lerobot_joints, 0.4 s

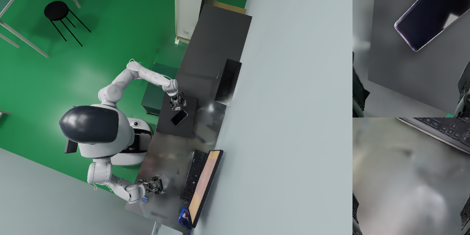R joints -107 -79 124 -134 -52 -29 62, 358 -343 190, 79 21 -57, 26 -96 1, 121. L joints 42 -30 -53 -102 38 -57 -57, 460 260 224, 30 -38 -87, -95 -8 -29, 108. Camera 447 -107 1373, -1 23 -97, 100 3 0
{"right_j1.pos": -107.4, "right_j2.pos": -78.9, "right_j3.pos": 124.0, "right_j4.pos": -133.8, "right_j5.pos": -52.0, "right_j6.pos": -29.0, "right_j7.pos": 62.3, "right_grip.pos": 100, "left_j1.pos": 41.6, "left_j2.pos": -30.2, "left_j3.pos": -53.1, "left_j4.pos": -101.7, "left_j5.pos": 37.6, "left_j6.pos": -57.0, "left_j7.pos": -56.8, "left_grip.pos": 90}

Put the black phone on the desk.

{"right_j1.pos": -107.4, "right_j2.pos": -78.9, "right_j3.pos": 124.0, "right_j4.pos": -133.8, "right_j5.pos": -52.0, "right_j6.pos": -29.0, "right_j7.pos": 62.3, "right_grip.pos": 100, "left_j1.pos": 0.4, "left_j2.pos": -30.0, "left_j3.pos": 0.0, "left_j4.pos": -96.1, "left_j5.pos": 49.6, "left_j6.pos": -57.2, "left_j7.pos": -32.7, "left_grip.pos": 89}
